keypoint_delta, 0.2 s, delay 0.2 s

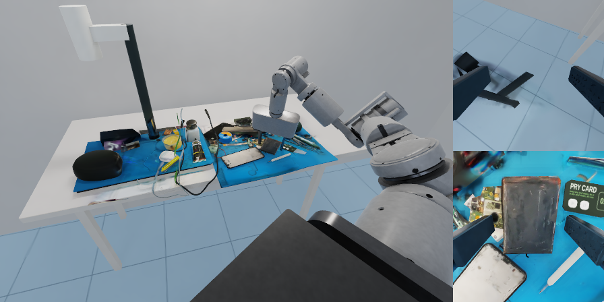R 185 522 723, 8 95 31, 91 6 -40, 85. L -654 781 44, -51 67 54, 72 -2 69, 94. Base. Head -43 38. Camera 551, 0 61 79, 100 0 0

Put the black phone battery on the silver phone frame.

R500505500503501498495500502 L500500500500500500500500500 B500500500
